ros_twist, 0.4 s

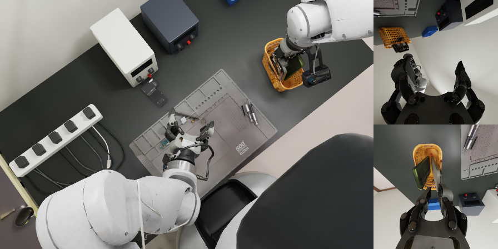R 338 -383 181, -2 -5 -100, 26 96 -5, 17. L 361 -49 227, 62 -67 -41, 78 54 31, 96. Camera 237 59 1081, 13 -10 -99, -61 -79 0

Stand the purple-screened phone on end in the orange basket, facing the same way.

right_twist: {linear: {x: 0.002, y: 0.011, z: 0.122}, angular: {x: -0.01, y: 0.01, z: 0.00}}
right_gripper: {position: 0.060}
left_twist: {linear: {x: 0.000, y: 0.000, z: 0.000}, angular: {x: 0.00, y: 0.00, z: 0.00}}
left_gripper: {position: 0.097}
